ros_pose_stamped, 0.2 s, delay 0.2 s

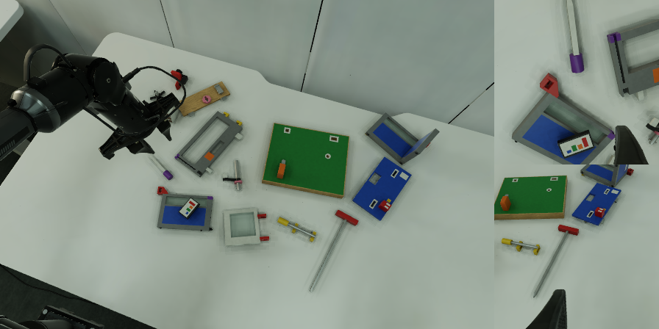R 114 -284 282, 84 14 -53, 15 -99 -3, 100. L 392 265 167, 12 -13 -98, 81 -55 17, 36. Camera 164 -1 733, 38 13 -92, 31 -95 0
right_pose: {position: {x: 0.1139, y: -0.2845, z: 0.2815}, orientation: {x: -0.872, y: -0.058, z: -0.483, w: 0.051}}
right_gripper: {position: 0.0998}
left_pose: {position: {x: 0.3923, y: 0.2648, z: 0.1667}, orientation: {x: 0.881, y: 0.465, z: 0.025, w: 0.086}}
left_gripper: {position: 0.0363}

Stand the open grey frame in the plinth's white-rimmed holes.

left_pose: {position: {x: 0.4160, y: 0.2542, z: 0.0984}, orientation: {x: 0.843, y: 0.532, z: -0.033, w: 0.071}}
left_gripper: {position: 0.0362}
